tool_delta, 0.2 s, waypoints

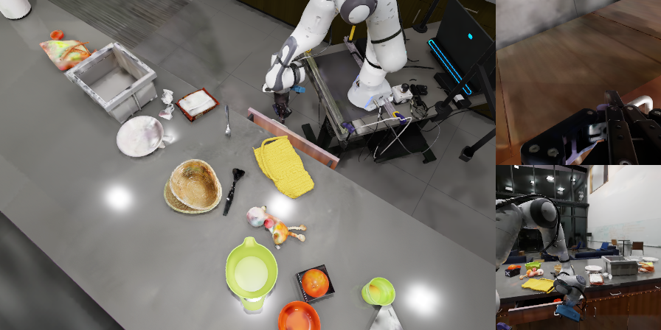R 155 1338 929, 8 88 -47, 57 -42 -71, 0. Camera 1235, -1 89 45, 100 2 0

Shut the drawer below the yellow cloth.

R445507521500500504501
